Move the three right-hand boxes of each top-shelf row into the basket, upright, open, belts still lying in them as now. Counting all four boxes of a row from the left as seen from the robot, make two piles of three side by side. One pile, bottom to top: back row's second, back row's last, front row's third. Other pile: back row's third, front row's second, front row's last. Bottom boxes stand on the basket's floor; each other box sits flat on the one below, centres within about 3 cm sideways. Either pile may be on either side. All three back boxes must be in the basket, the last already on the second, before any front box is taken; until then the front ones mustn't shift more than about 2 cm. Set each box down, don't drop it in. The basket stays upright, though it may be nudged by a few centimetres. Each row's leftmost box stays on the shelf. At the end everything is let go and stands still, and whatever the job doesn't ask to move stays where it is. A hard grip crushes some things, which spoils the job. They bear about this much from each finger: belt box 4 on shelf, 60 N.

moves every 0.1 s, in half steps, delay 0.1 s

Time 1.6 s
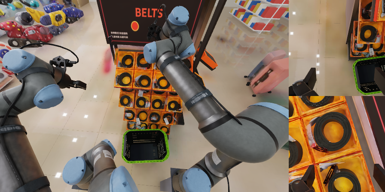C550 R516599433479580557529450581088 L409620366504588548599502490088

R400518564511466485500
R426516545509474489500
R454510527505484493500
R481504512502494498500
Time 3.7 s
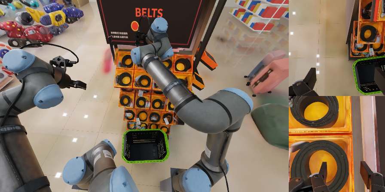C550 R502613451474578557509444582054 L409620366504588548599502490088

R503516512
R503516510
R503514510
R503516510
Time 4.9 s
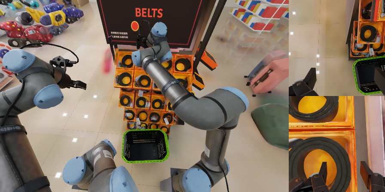C550 R503619456474578557509444582054 L409620366504588548599502490088

R500506504
R502504502
R502506504
R502506504
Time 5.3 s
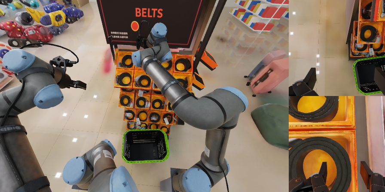C550 R503620456474578557509444582054 L409620366504588548599502490088

R500504504
R500504504
R500504504
R502504504
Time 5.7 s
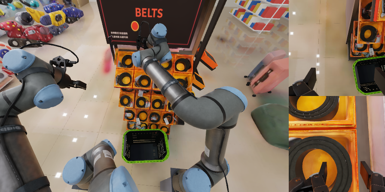C550 R503621457474578557509444582054 L409620366504588548599502490088

R502504504
R500504504
R500504504
R500504502
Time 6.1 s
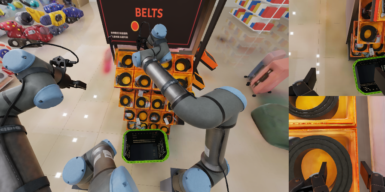C550 R503622457474578556509444582054 L409620366504588548599502490088

hold
hold
hold
hold
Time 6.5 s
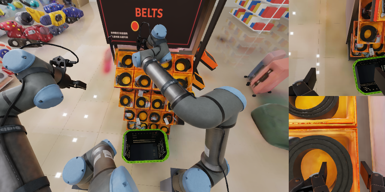C550 R503622458474578557509444582054 L409620366504588548599502490088

R500496504500498498460
R501494508500498498460
R501494508500500498460
R502498504500500500463
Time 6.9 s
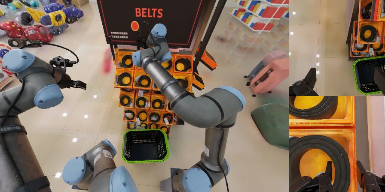C550 R503621458474579556508444582036 L409620366504588548599502490088

R500496496500500500467
R499490492500500500467
R498476482500500500467
R495464474
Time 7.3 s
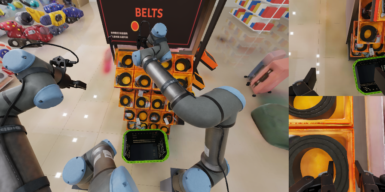C550 R503620458475578557508444582033 L409620366504588548599502490088

R495448464
R492438459
R494436458
R494440462
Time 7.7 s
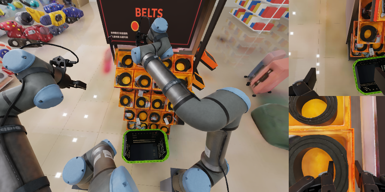C550 R502611451475579556508444582033 L409620366504588548599502490088

R498462478
R497480488
R500494498
R500494498
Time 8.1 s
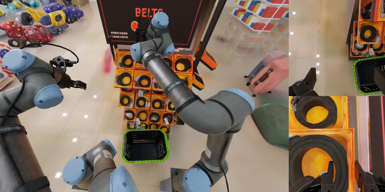C550 R502606448474579556508444582033 L409620366504588548599502490088

R500494500
R500494500
R500496500
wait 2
R492508479496496498490
R471534425487482493490
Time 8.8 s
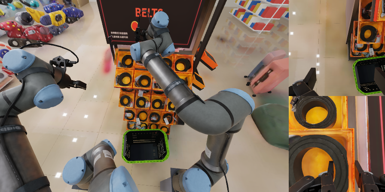C550 R501606448475579556508444582033 L409620366504588548599502490088

R449572344473460487490
R437602271462442482490
R449620224456434480490
R472578312473456487490
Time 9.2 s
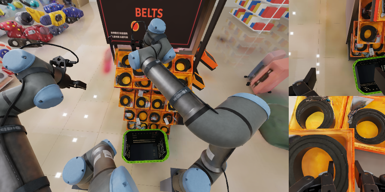C550 R492622412470591529476463590033 L409620366504588548599502490088

R489578310471458489490
R501580303471458491490
R509598260463450490490
R513560346477468494490
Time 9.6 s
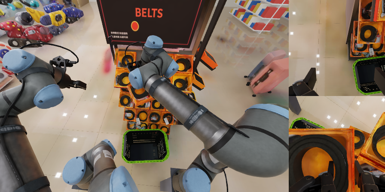C550 R491637374472596503450482585033 L409620366504588548599502490088

R509526431488484497490
R502508484
hold
hold
